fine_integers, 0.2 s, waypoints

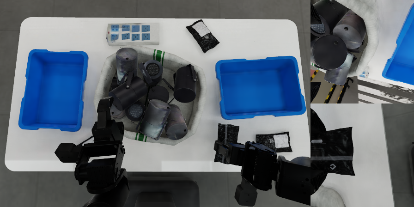R 289 -252 96, 23 5 -97, 11 99 8, 60. L 403 127 194, 74 -4 -67, 67 20 72, 94. Camera 300 8 874, 17 -1 -99, 1 -100 1
28911,-25167,9638,1668,29014,950,5975,40305,12685,19372,15332,18455,6261,9440

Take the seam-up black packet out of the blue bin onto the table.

28561,-25091,4226,1857,29755,844,2029,40290,12739,19340,15335,18459,6289,9406
